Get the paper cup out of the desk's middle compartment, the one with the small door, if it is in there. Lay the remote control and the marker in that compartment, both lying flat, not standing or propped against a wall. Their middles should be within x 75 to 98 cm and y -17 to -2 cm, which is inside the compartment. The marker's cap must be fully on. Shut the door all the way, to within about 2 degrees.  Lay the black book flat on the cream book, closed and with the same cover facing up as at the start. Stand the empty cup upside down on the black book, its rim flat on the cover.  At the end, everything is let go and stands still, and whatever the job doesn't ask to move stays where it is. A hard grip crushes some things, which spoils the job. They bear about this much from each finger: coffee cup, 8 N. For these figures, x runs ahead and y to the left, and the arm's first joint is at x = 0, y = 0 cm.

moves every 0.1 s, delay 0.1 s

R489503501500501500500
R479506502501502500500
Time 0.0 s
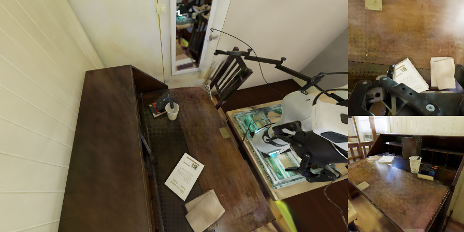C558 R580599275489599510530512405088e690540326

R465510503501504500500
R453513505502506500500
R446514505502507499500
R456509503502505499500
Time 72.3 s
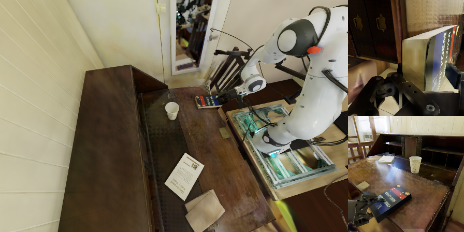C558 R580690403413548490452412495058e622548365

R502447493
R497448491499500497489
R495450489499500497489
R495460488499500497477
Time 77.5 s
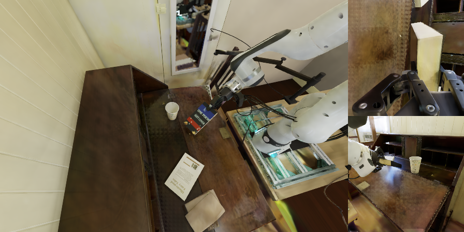C558 R551657353429546447459412477030e635529330

R477495456497491506490
R480496463497493505490
R480497461497493505490
R480496460497493505490
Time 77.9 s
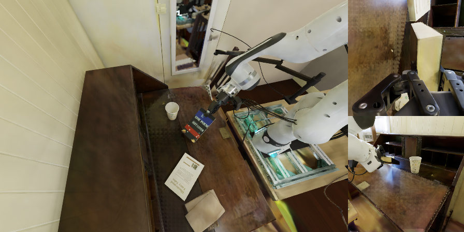C558 R546657342434545440463411475030e633529329

R479496456497492506490
R482497462497493505490
R482497460497494505490
R481497459497494506490
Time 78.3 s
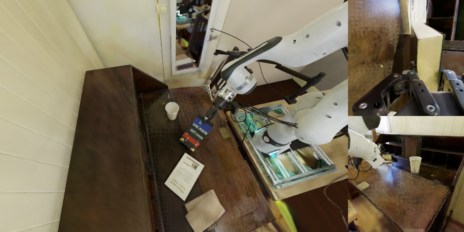C558 R541656330438543434467410473030e631529328

R480497455497494506490
R483497462497495505490
R483498461497496505490
R483498460497496505490
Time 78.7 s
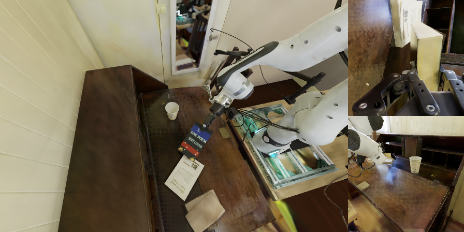C558 R537656318442540429471409472030e629529326

R481499456497496505490
R484500463498497504490
R484500462498498504490
R483501461499499504490
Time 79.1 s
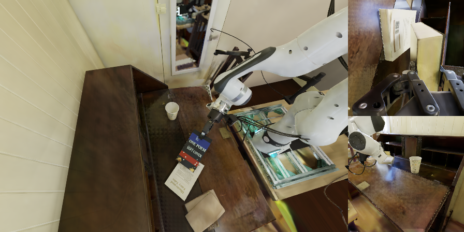C558 R534655306444537426474407473030e627530324

R481502457499499505490
R484503464499499504490
R486505465499499504490
R486507471500500503490
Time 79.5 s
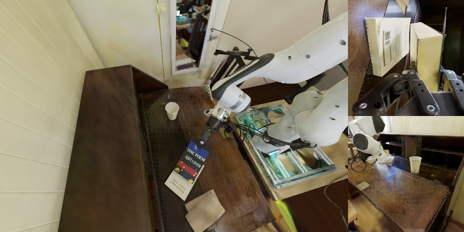C558 R531655294445535424477406474030e625530322

R485508473500500503490
R485508476500500503490
R486506482
R488509490
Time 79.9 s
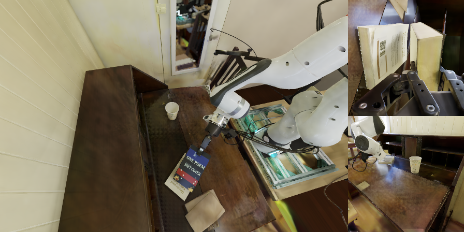C558 R530657287446534423479406473030e622531321

R489512495
R490513498
R490514498
R490513497
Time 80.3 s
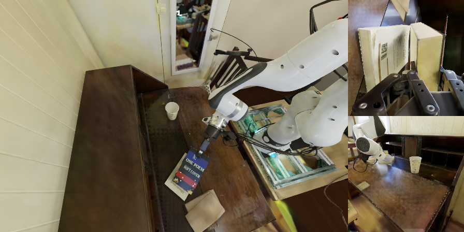C558 R530659286446534423479406473030e619532322

R490512497
R490511496
R491508496
R491505497
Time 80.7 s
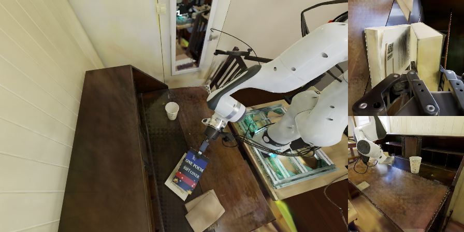C558 R529662286446534423479406473030e616533323

R491503497
R491501497499501503490
R492501497499501503490
R492501497
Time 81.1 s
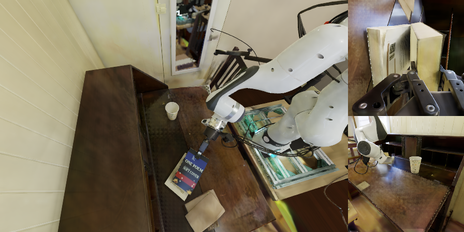C558 R529663286446534423479406473030e615534323

R493500497
R495500498
R497499499
hold
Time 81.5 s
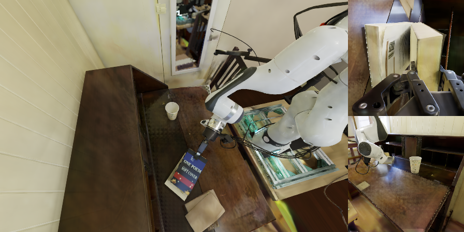C558 R527664285445533424481406473030e613534323

R501498500
R501498501
R501498501
R501498502
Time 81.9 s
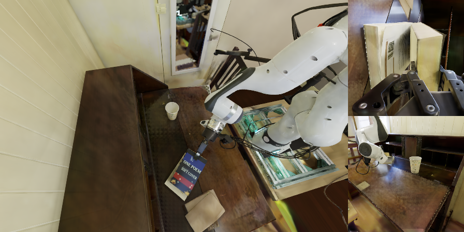C558 R527664284445532423481405474030e613534323

R501498502
R501499502
R502499501
R502499500
R502499500
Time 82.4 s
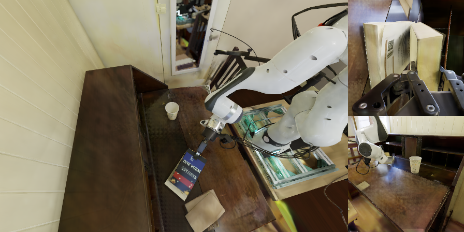C558 R527663285444532423481405474030e613534323

R502499499
R502499499500500500514
R502498499
R501498498500500500516
R501499499501500499508
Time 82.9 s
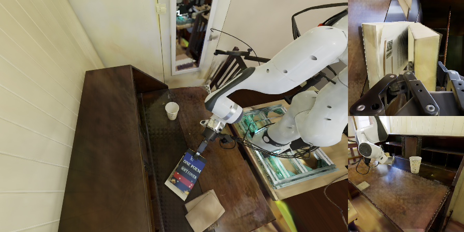C558 R526663285444531423482405475044e613534324

R502503500
R502507501
R503512503
R504517504
R505521506
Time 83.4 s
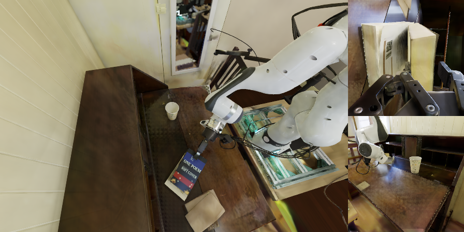C558 R527663285444531423482405474046e612535324

R506524508
R507525511
R508525513
R510521516
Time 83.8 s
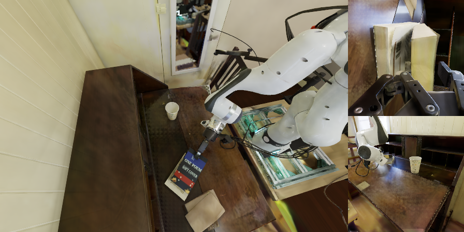C558 R529668287444532424481405474046e610536325

R512518517
R517506523
R522495528
R523486535499500497500
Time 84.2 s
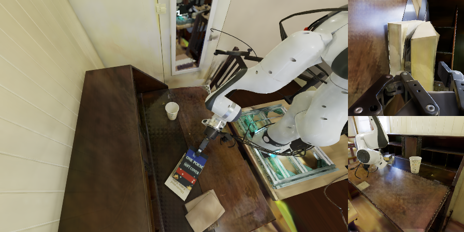C558 R532670292444532424481405474046e609537328

R523479540497502495500
R518481530497502495500
R509487530493504491500
R502495531489507486500
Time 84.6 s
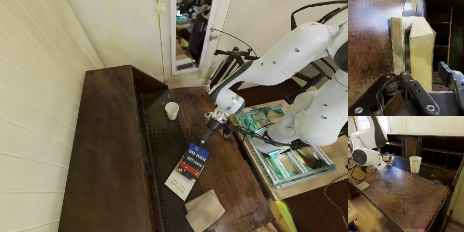C558 R536665303442530424478405478046e613535331

R497501537485508482508
R494505543483510480508
R491509547482510480507
R489513548481510479500
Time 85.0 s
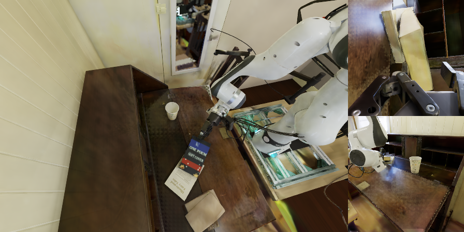C558 R535663314438528427462407496054e614536334

R488516548481510479508
R488517548480509479508
R487517548480509479507
R487518548480509479500
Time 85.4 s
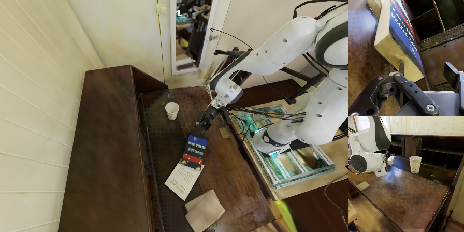C558 R531664327434525429448417519062e611539339

R487519547480508478507
R487520547480508478508
R485520546480507478507
R484519546480507478500
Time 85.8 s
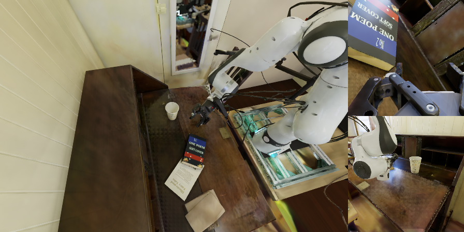C558 R527665341431524432438433540070e608542345

R482519546479507478507
R480519546479507478507
R478519545479507478506
R476520544479506478500
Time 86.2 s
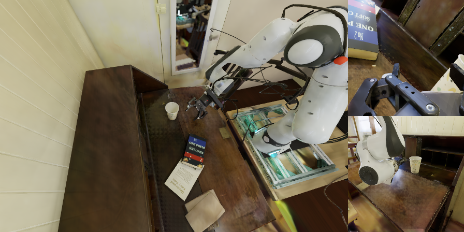C558 R522666354428523435433454558077e605547350

R475519541480505479512
R476519536482504480512
R479518530485503482509
R486518520489501487500
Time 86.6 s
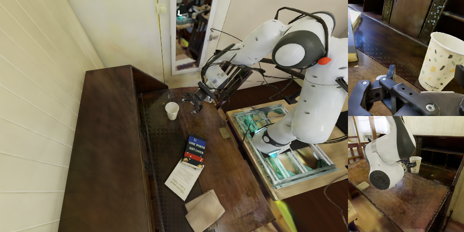C558 R515667365427523436432477570088e602551354

R488517516491500489500
R490516514492500489500
R490516514493500490500
R491515513494499490500
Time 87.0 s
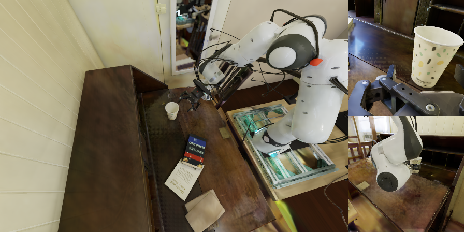C558 R511668368427523436432487573088e600554356

R492515512494499491500
R493515511495499491500
R493515510495499492500
R494515510495499492500
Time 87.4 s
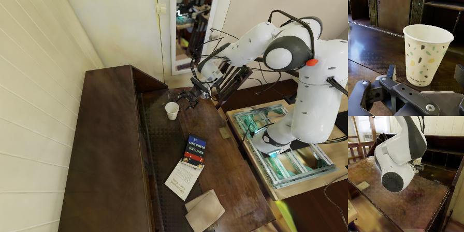C558 R509668371427523436433493574088e599555357

R495515508496499493500
R497515506497499494500
R499515504498498495500
R500514503498498495500
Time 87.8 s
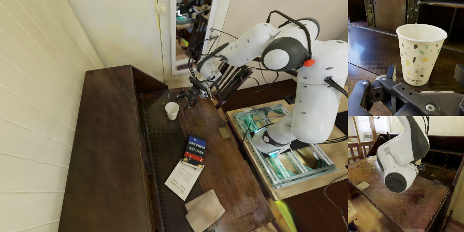C558 R507668373427524436433496575088e599556357

R500514503498498495500
R500513502499498495500
R500512502499498496500
R499509502
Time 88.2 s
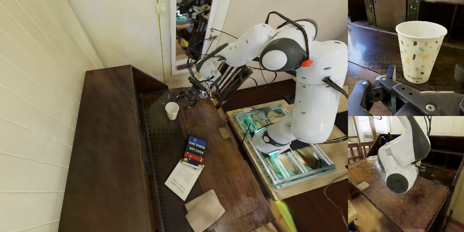C558 R508670373428525435433499574088e598558358

R499506501
R499502500
hold
R500498499
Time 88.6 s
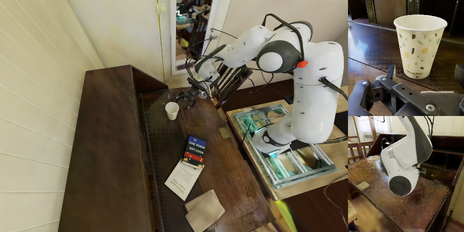C558 R507672373429526434432501573088e597559359

R500498499
R501498499
R501498499
R501498499
R501498499
R501498499
R501498499
R510498488505499498500
R519499477509498495500
R527499467514497492500
R532499460518496491500
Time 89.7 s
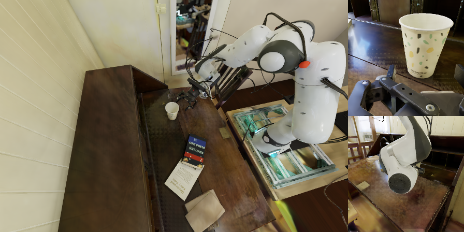C558 R510673370432531433430500571088e598556355

R532497462518496491500
R534497461519495491491
R537498461521494490491
R532499470517495493494
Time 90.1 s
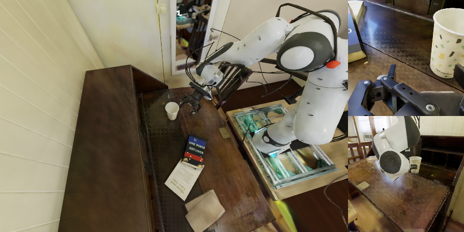C558 R517673359440548436425496566079e603546346

R532499468519493492500
R534500468520492491500
R535501466523491489500
R535500463524491488500
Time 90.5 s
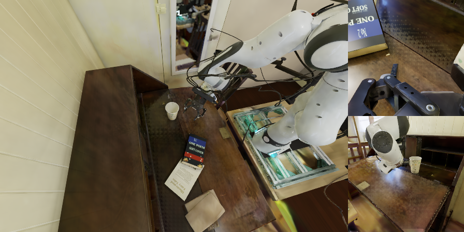C558 R525674350451564441419492558080e610538336

R533498463524490488486
R532497466523490489486
R525497477517493492489
R523498482516494493500
